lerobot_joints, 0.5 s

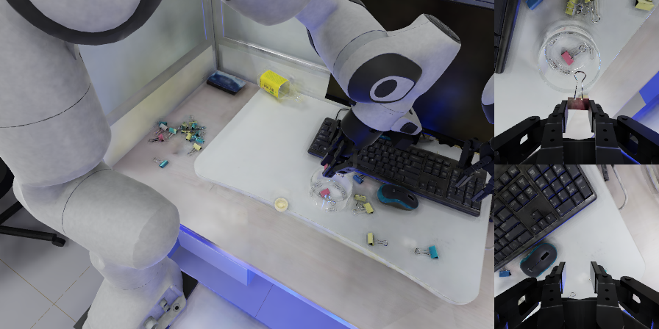R joints -1 -6 8 -141 9 132 -10, 448 -225 206, -6 9 -99, -56 -83 -4, 30. L joints 1 2 -39 -131 10 115 -26, 368 53 200, -15 28 -95, -89 -46 0, 24. Camera -112 -7 735, 56 31 -76, 48 -87 0
{"right_j1.pos": -0.8, "right_j2.pos": -6.1, "right_j3.pos": 8.3, "right_j4.pos": -141.0, "right_j5.pos": 8.7, "right_j6.pos": 131.8, "right_j7.pos": -9.7, "right_grip.pos": 36, "left_j1.pos": 1.5, "left_j2.pos": 2.5, "left_j3.pos": -39.4, "left_j4.pos": -130.5, "left_j5.pos": 9.8, "left_j6.pos": 115.2, "left_j7.pos": -26.1, "left_grip.pos": 29}

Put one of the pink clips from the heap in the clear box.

{"right_j1.pos": -1.2, "right_j2.pos": -7.3, "right_j3.pos": 8.1, "right_j4.pos": -141.2, "right_j5.pos": 5.7, "right_j6.pos": 129.8, "right_j7.pos": -9.8, "right_grip.pos": 36, "left_j1.pos": -0.7, "left_j2.pos": 15.4, "left_j3.pos": -37.2, "left_j4.pos": -127.2, "left_j5.pos": 19.8, "left_j6.pos": 119.1, "left_j7.pos": -34.0, "left_grip.pos": 0}
